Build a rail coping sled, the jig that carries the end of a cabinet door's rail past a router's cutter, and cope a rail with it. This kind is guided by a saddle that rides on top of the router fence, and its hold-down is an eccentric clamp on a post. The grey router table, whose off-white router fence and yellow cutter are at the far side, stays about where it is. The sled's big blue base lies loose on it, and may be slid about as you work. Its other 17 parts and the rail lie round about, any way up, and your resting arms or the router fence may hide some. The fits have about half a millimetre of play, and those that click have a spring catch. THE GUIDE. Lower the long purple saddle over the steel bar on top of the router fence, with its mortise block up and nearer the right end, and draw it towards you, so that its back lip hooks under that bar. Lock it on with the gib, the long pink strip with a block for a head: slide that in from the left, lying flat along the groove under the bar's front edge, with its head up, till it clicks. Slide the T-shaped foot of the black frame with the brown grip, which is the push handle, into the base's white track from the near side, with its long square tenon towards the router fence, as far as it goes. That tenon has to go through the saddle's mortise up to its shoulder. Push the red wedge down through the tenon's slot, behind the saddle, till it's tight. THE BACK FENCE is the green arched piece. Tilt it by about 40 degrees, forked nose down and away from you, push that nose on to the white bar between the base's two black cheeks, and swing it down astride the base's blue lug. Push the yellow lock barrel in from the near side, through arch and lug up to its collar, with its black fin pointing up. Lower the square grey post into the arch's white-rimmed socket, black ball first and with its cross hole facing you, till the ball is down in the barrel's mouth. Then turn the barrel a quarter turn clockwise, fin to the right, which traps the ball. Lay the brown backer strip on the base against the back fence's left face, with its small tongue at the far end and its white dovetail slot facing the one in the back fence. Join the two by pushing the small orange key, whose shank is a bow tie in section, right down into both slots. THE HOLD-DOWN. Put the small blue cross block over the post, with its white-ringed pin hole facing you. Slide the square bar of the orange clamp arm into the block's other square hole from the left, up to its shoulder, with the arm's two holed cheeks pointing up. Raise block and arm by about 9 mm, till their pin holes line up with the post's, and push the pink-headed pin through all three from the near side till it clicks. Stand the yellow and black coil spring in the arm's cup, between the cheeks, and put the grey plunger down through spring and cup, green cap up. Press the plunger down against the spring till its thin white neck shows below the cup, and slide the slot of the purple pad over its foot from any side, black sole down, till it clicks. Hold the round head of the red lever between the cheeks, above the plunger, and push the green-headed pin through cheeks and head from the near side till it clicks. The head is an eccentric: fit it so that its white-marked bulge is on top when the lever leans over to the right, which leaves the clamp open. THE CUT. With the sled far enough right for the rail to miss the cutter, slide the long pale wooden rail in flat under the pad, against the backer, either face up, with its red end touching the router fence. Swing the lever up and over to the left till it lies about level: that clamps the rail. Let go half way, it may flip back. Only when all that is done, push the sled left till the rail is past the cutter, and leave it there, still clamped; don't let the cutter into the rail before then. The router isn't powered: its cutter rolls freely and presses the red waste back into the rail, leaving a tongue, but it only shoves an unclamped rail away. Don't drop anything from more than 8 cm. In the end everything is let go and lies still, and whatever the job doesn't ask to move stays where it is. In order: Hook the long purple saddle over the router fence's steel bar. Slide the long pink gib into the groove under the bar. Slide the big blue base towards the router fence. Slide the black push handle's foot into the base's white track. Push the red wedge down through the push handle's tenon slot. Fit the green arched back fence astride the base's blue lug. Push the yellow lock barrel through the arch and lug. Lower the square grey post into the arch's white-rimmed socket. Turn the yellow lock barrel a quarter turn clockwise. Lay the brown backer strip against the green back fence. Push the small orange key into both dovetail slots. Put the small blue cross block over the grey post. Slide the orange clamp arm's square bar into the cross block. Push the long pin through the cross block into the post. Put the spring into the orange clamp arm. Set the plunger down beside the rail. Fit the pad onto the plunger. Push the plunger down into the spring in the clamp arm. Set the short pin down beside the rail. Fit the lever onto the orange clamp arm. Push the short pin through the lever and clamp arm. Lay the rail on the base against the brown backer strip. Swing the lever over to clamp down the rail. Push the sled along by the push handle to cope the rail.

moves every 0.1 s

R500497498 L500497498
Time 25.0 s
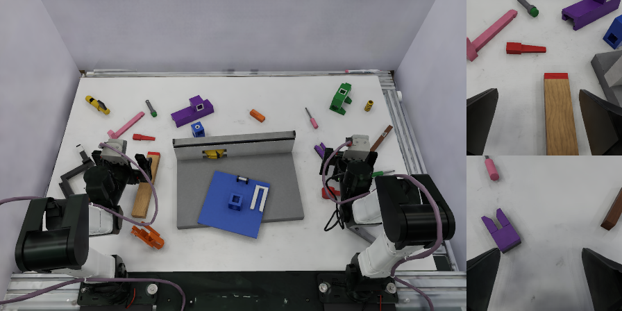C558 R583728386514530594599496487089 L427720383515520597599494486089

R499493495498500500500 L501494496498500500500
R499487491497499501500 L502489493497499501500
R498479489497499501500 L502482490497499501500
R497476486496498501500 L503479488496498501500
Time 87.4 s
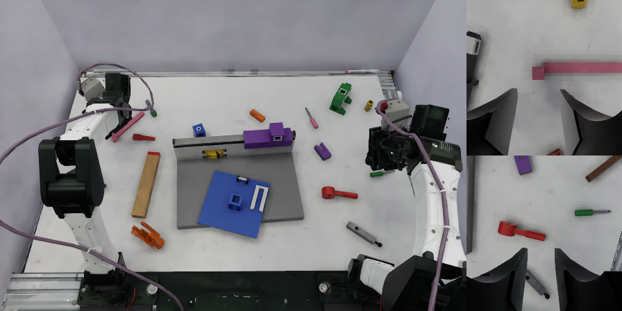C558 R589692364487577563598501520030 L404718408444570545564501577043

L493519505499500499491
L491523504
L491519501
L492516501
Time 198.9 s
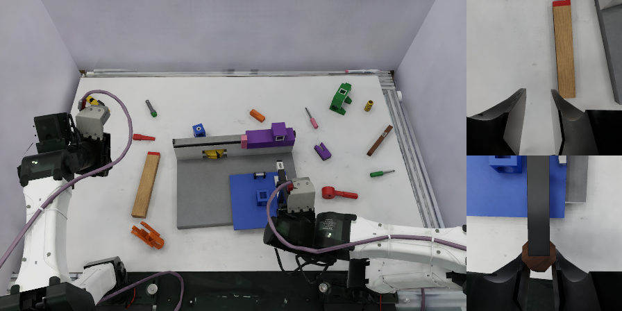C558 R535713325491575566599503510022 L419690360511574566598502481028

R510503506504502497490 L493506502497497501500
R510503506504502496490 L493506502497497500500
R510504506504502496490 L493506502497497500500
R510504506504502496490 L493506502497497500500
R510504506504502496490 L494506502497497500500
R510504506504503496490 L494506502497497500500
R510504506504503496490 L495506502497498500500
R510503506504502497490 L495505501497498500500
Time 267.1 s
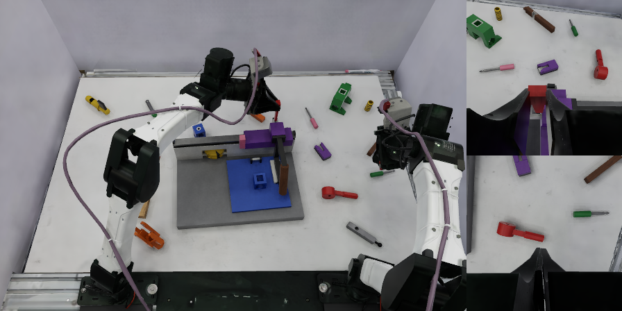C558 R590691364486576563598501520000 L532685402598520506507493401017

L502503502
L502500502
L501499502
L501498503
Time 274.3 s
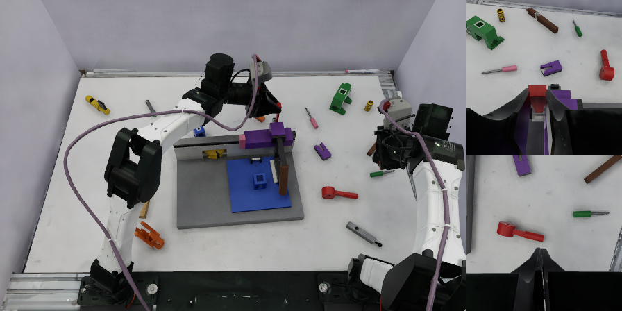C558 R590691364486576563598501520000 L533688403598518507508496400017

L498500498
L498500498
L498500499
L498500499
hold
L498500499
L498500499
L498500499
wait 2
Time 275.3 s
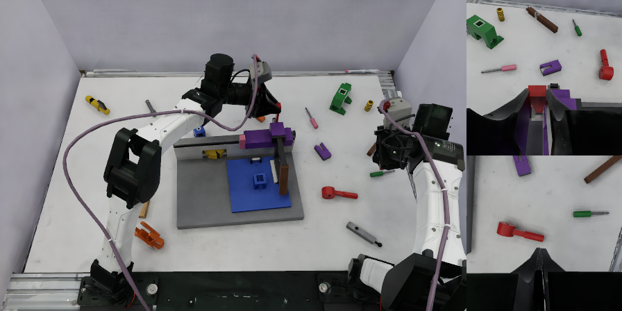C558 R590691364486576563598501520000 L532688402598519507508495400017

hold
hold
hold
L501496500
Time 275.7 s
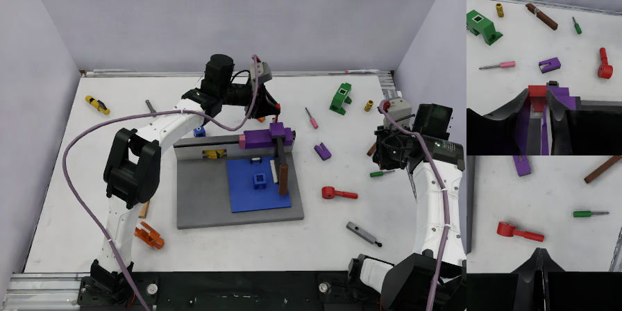C558 R590691364486576563598501520000 L532689402598520507509493401017

L501496500
L501497500
L500498501
L500499501
L500501501
L501503500
L501504499
L502506499
L502507499
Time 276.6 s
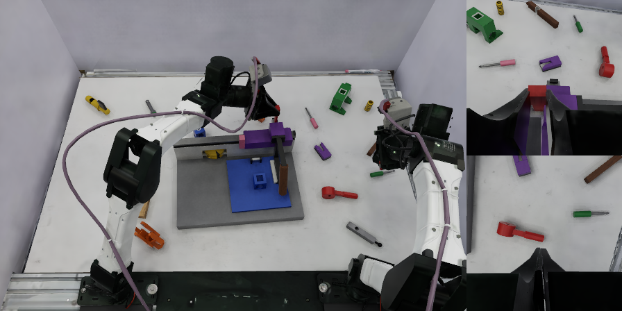C558 R590691364486576563598501520000 L532691402598520508510493401017

L502506499
L501507500
L501508500
L501509500
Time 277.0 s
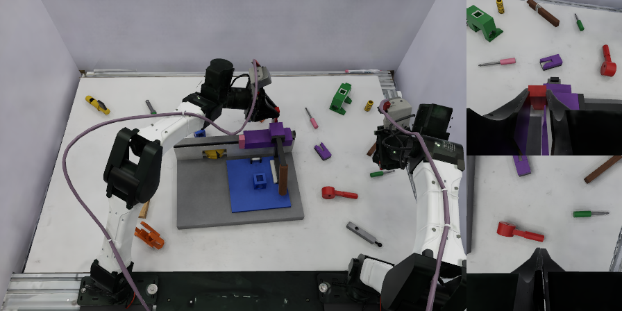C558 R590691364486576563598501520000 L532693402598520508510494401017

L502510499
L502511499
L502512499
L502513500
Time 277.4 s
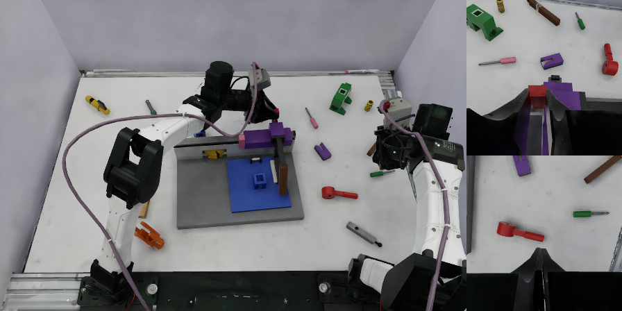C558 R590691364486576563598501520000 L532694402598520509510495401017

L502515500
L502515500
L502518499
L502520499
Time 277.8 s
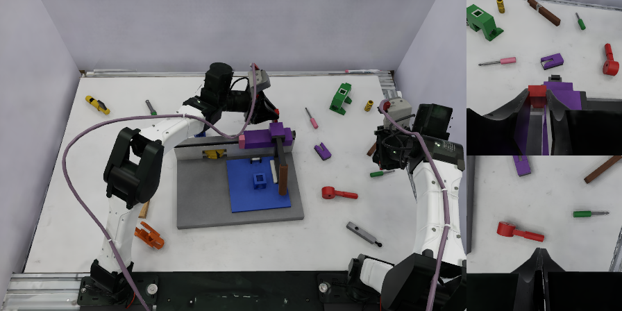C558 R590691364486576563598501520000 L532694402598519509510495401017

L502521500
L500500500500500500490
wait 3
L500504499
L499507499498500501490
L499508499
L498511498497500502490
L498514498496500503490
L497516497496500503490
L497518496495500504490
L497521496494500504490
L497523495494500504490
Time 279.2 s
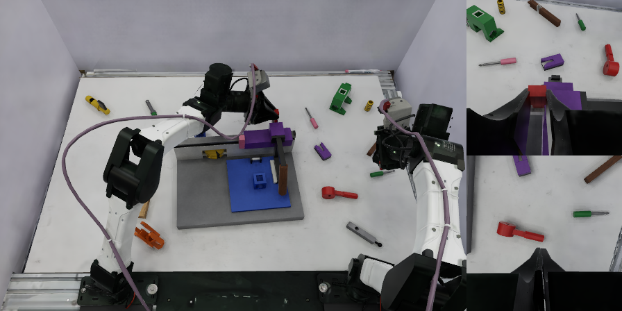C558 R590691364486576563598501520000 L532695402598518509510495401017

L496526495493500505490
L496528494493500506490
L495530494492500506490
L495533493491500506490
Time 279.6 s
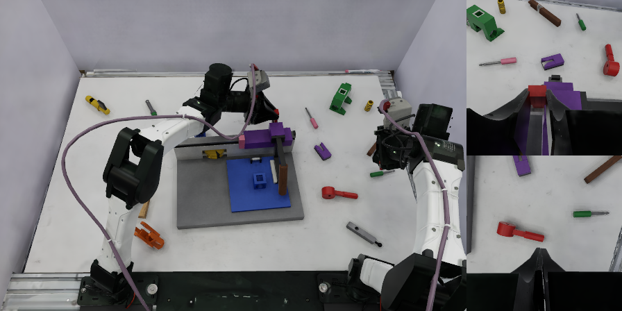C558 R590691364486576563598501520000 L532695402598518510511495401017

L495535493491500507490
L495537492490500507490
L494539492490500507490
L494542491489500508490
L494544491488500508490
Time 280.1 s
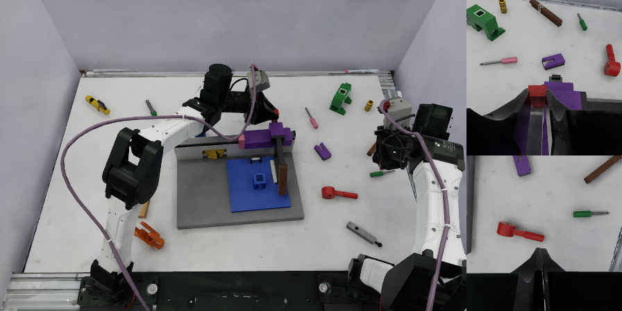C558 R590691364486576563598501520000 L531695402598518510511495401017

L494547490487501509490
L493549490486501509490
L493551489486501509490
L492554488485501510490
L492556487484501511490
L492558487484500511490
L491561486483500512490
L491564486482500512490
L490566486482500512490
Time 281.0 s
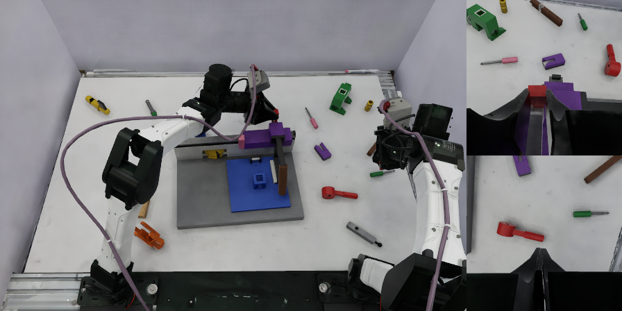C558 R590691364486576563598501520000 L531695402598519511512495401017

L490568485481500513490
L489571484480500513490
L490571484480501514490
L489571484480501514490
L490571484480501514490
L490571484480501513490
L490571484480501513490
L490571484480501513490
L490571484480501514490
L490571483480501513490
L490571484480501513490
L490571484480501513490
L490571484480501513490
L491571483480501513490
L490571483480501513490
L500500500500500500490
L500500500
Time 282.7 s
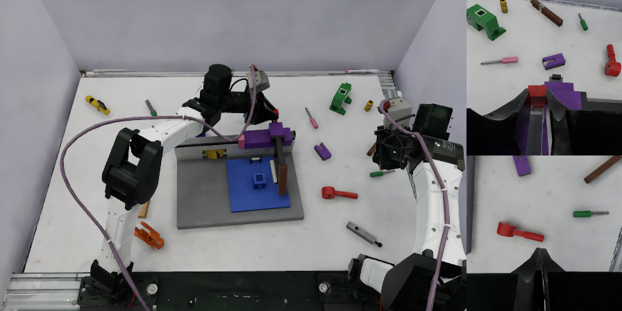C558 R590691364486576563598501520000 L531695402598518511512495401017

hold
L500504499
L499504500
L499499501501500500490
L500495504503499499490
L500490505504499498490
L501486506506499498490
L501486506506499498518
L501486506506499498518
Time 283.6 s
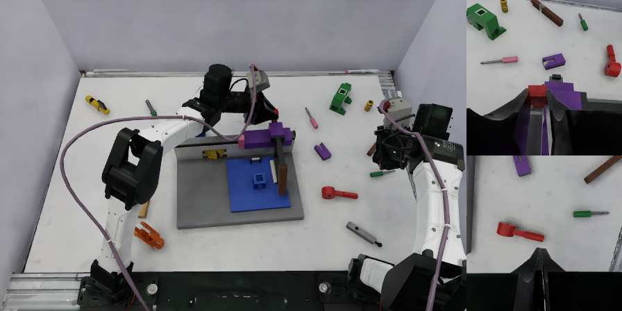C558 R590691364486576563598501520000 L531695402598519511513495401025

L501486506506499498516
L502484506507499497500
L502483505507500497500
L502484505507500497500
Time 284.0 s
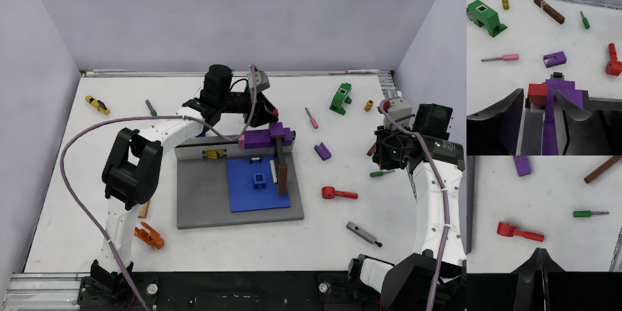C558 R590691364486576563598501520000 L531695402597520512514495401034

L502484505507500496500
L503484504506500496500
L503483504506500496500
L496479502505500497500
L489474501505501497500
L484471499504501497500
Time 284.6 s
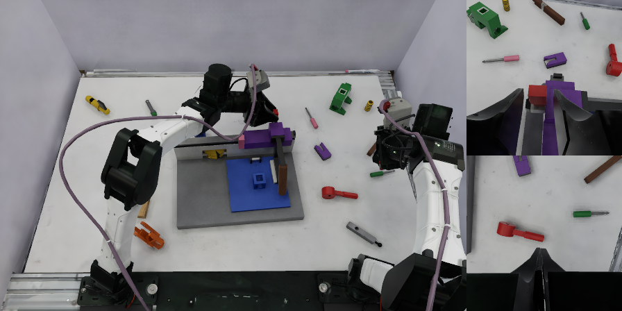C558 R590691364486576563598501520000 L531693402597519513514496401034

L479470499503501498500
L478476499
L481485498500502500500
L491493499498501501500
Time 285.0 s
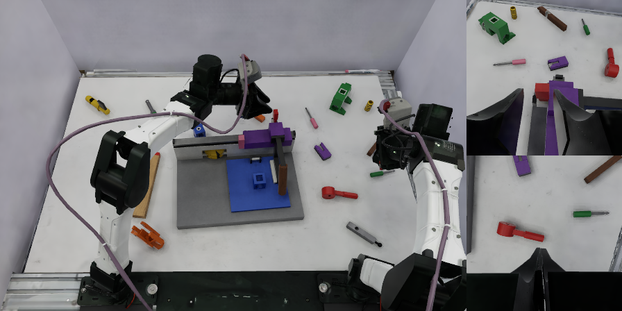C558 R590691364486576563598501520000 L525686403597518514515498401034

L500496501498500503500
L508493505498497505467
L515488510499495507467
L517491511499493510479
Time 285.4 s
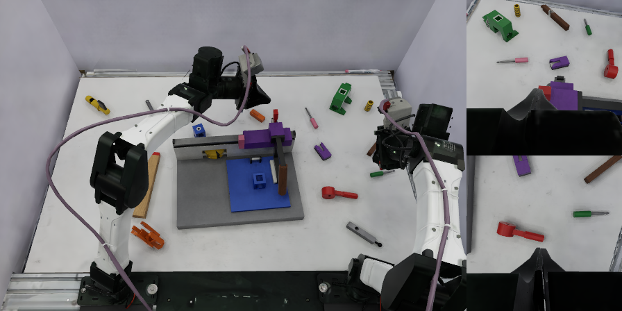C558 R590691364486576563598501520000 L526679404596522518519498402000

L520504508496492513500
L516520506493492515500
L512529506492491517500
L506531506492491517500
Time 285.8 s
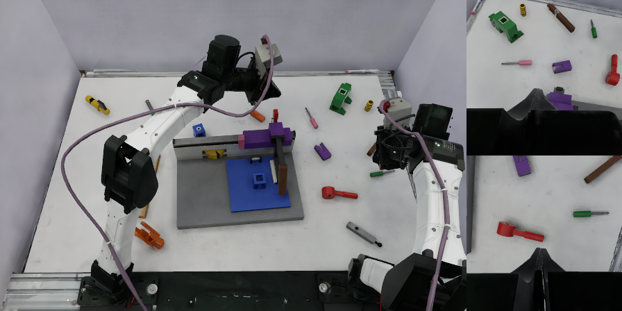C558 R590691364486576563598501520000 L531675404592532523525499403000

L504526504494492516500
L502523502495493514500
L503521501496495512500
L503522501497496511500
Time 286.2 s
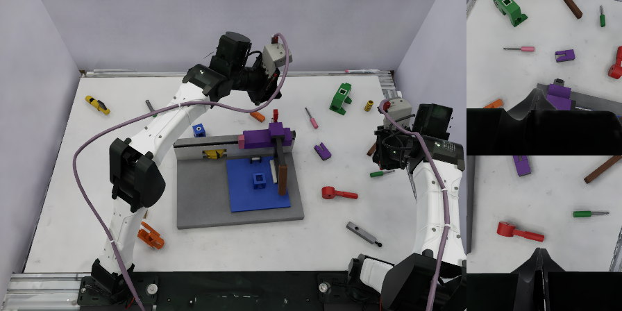C558 R590691364486576563598501520000 L532675402586543528531500405000

L503522502497496510500
L502524503497497508500
L503523504498498506500
L503524506499499504500
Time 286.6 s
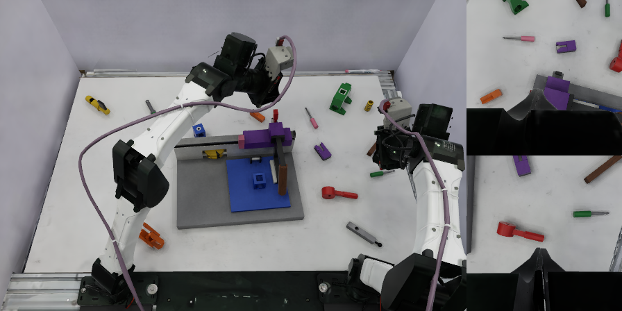C558 R590691364486576563598501520000 L531677401582549529533501406000

L505524507
L506525507
L506525506
L507521507
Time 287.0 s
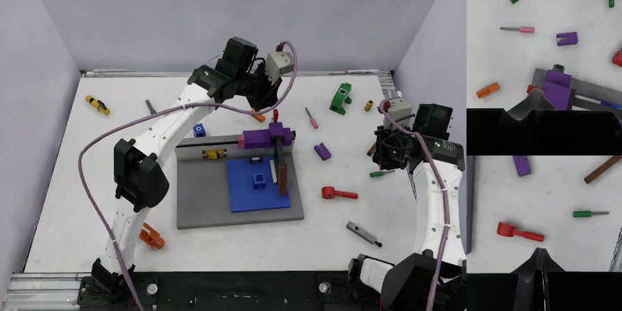C558 R590691364486576563598501520000 L530682401580553528534499406000

L508514508
L508508508503500498500
L509504508504501497500
L508503507504501497500
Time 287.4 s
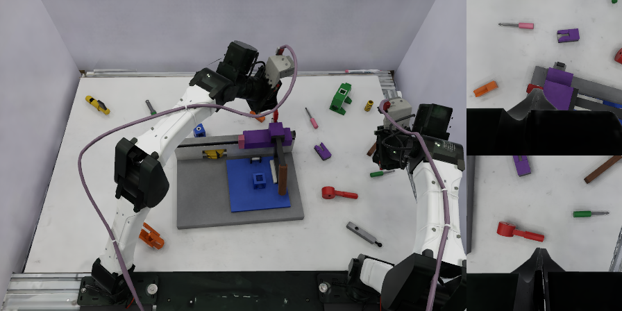C558 R590691364486576563598501520000 L530685401579554528534499406000

L508503506503501497500
L508502506503501497500
L508499506504501497500
L508499506504501497500
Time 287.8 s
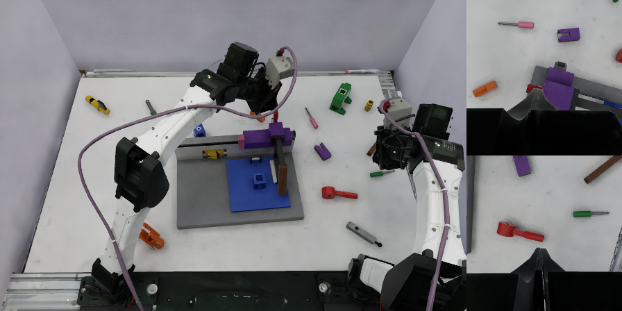C558 R590691364486576563598501520000 L530686401579554528534499406000

L507499506503501497500
L507500506503501497500
L507500506503501497500
L507500506503501497500
L507500506503501497500
L507500506503501497500
L506500505503501498500
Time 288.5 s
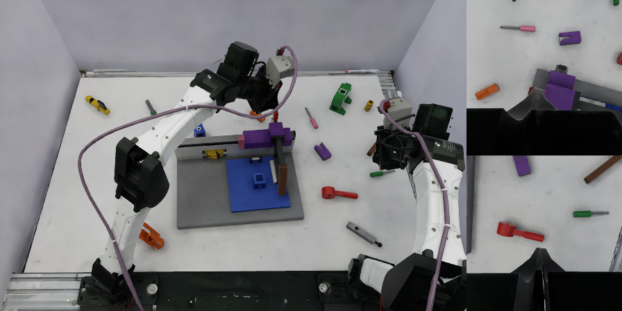C558 R590691364486576563598501520000 L531685402580552529534500406000

L505502503
L504504501
L503505500
L503505500
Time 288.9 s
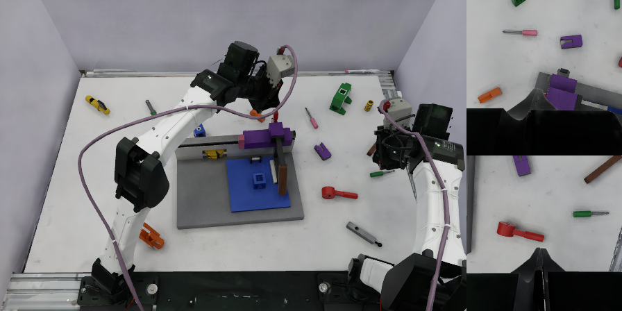C558 R590691364486576563598501520000 L532684403581551530534501406000

L502505500
L502505500
L502505500
L502505500
L502505500
L502505500
L502505500
L501505500
L501505500
L501505501
L500505501
L501508501
L501511501
L501514501
L501514501
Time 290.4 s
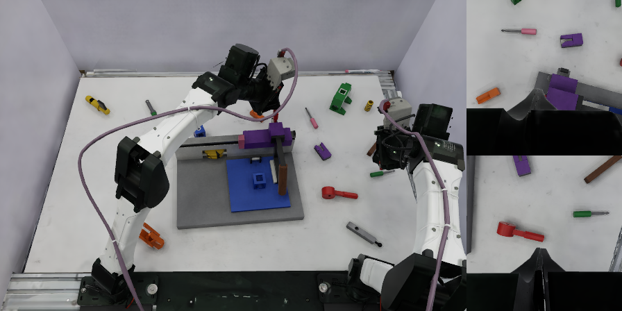C558 R590691364486576563598501520000 L532687403581551530534501406000

L501511501
L502508501
L502506501
L501504501
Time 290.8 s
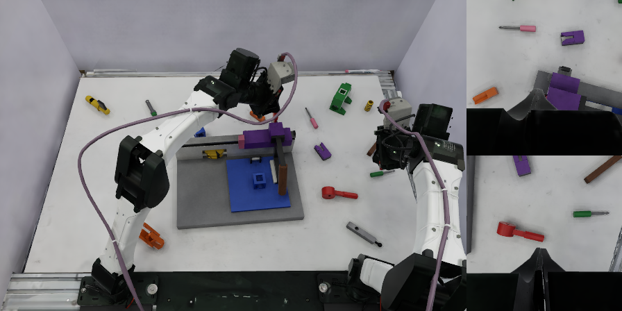C558 R590691364486576563598501520000 L532690403581551529534501406000

hold
hold
L499501499
L499502498
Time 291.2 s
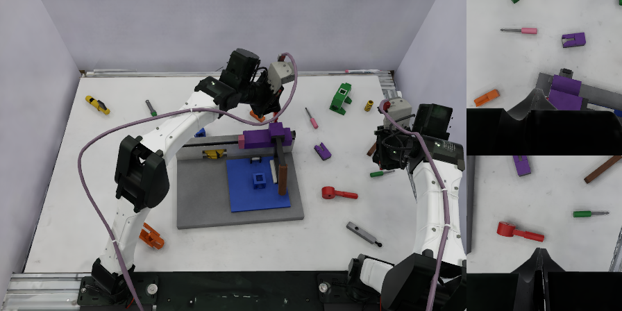C558 R590691364486576563598501520000 L533690403581551530533502406000

L498502498
L498501498
L498501498
L498501498
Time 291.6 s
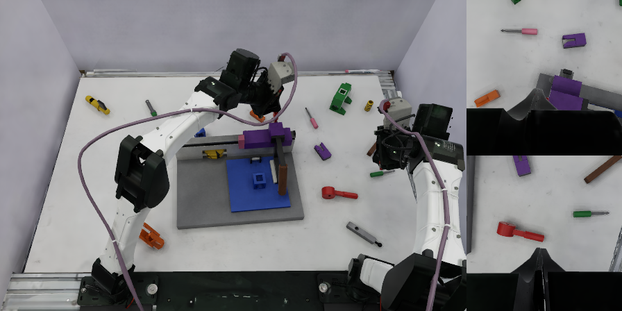C558 R590691364486576563598501520000 L533690404581550530533502406000

L498501497
L498501497
L498501498
L498502498
L498501498
L498501498
L498501498
L498501497
L498502497
L498502498
L498501498
L498501498
L498501497
L498501498
L498501498
L498501498
L498501497
L498501497
L498501498
L498501498
L498501498
L498501498
L498502498
L498501498
L499501497
L499501497
L499501497
L498501498
L498501498
L498501498
L499501497
L499501497
L499501497
L498501498
L498501498
L498501498
L499501497
L499501497
L499501498
L498501498
L498501498
L499501498
L499501497
L499501497
L498501498
L498501498
L498501498
L498504497
L498507497498500502500
L497510497497500502500
L497511497497500503500
L496514497497500503500
L496517495496500504500
L495518495495500504500
L494521494494499505500
L493524493494499505500
L493526492493499506500
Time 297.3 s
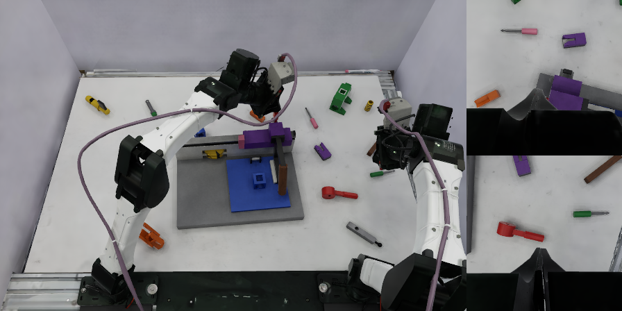C558 R590691364486576563598501520000 L533690403581550530533502406000

L492528492492499507500
L491531492491499507500
L490533491491499508500
L490535490490499508500
L490538489489499509500
L489540488489499509500
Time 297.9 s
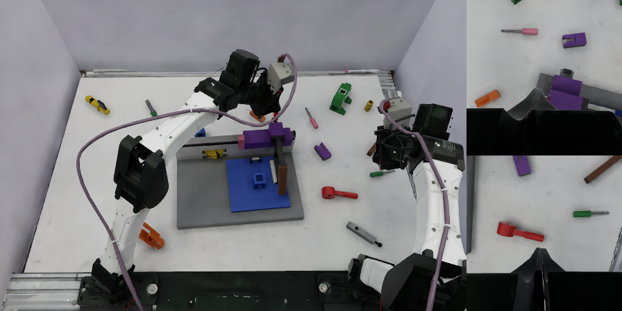C558 R590691364486576563598501520000 L533690403581550530533503406000

L488542488488499510500
L487545487487499511500
L487546487487499511500
L487548486486499511500
L486551485486498512500
L486553484485498512500
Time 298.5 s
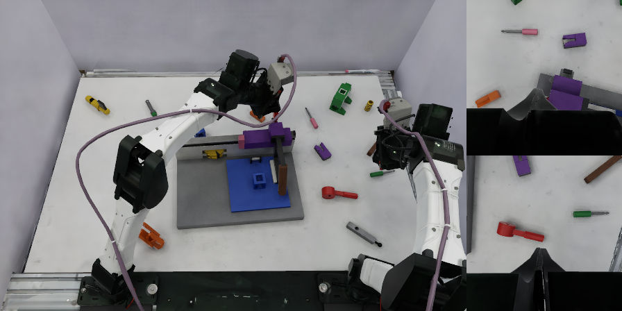C558 R590691364486576563598501520000 L533690403582549530533503406000

L485555483484498513500
L483558484483498514500
L482560483483498515500
L482562482482498515500
L481565481481498516500
L481567480481498516500
L481567480481498516500
